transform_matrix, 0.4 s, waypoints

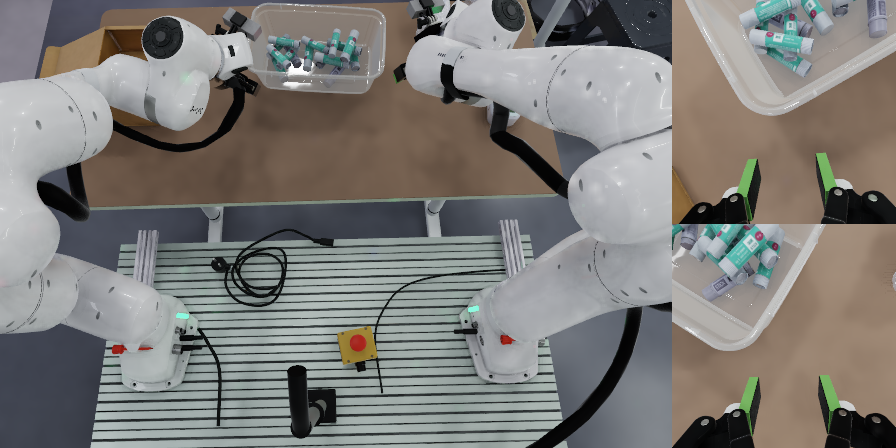R 530 -206 115, 34 33 -88, 45 -88 -15, 56. L 508 181 119, 41 -18 -90, -51 -86 -6, 54. Camera -163 -17 1006, 34 -1 -94, -3 -100 0
right matrix: 0.823 0.455 0.341 0.530 0.348 -0.878 0.330 -0.206 0.450 -0.153 -0.880 0.115; gripper: 0.056
left matrix: 0.758 -0.508 0.409 0.508 -0.481 -0.859 -0.176 0.181 0.440 -0.063 -0.896 0.119; gripper: 0.054

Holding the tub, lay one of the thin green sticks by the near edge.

right matrix: 0.995 0.013 0.096 0.645 -0.047 -0.800 0.598 -0.197 0.085 -0.600 -0.796 0.116; gripper: 0.050
left matrix: 0.808 -0.515 0.288 0.589 -0.494 -0.857 -0.147 0.078 0.322 -0.023 -0.946 0.139; gripper: 0.044
